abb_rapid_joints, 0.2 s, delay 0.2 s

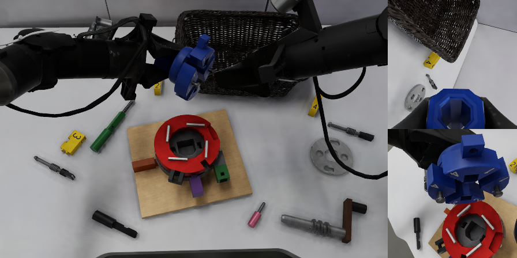R joints 17 89 -75 55 59 -45, 331 -64 280, 22 80 -56, 72 -52 -46, 99. L joints -16 99 -69 -80 43 6, 396 34 222, 39 -80 -45, 37 -31 87, 32. Camera -9 9 698, 50 -1 -87, -1 -100 1
T_ROB_R: MoveAbsJ [16.8,89.4,-75.0,54.8,58.8,-45.3], vmax, fine, tool0;
T_ROB_R: g_MoveTo 98.7;
T_ROB_L: MoveAbsJ [-15.7,99.0,-68.6,-79.8,43.0,5.7], vmax, fine, tool0;
T_ROB_L: g_MoveTo 31.9;

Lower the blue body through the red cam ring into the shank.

T_ROB_R: MoveAbsJ [17.3,89.7,-75.1,55.3,58.4,-45.2], vmax, fine, tool0;
T_ROB_R: g_MoveTo 99.8;
T_ROB_L: MoveAbsJ [-15.9,96.9,-68.1,-82.2,47.4,4.0], vmax, fine, tool0;
T_ROB_L: g_MoveTo 0.0;
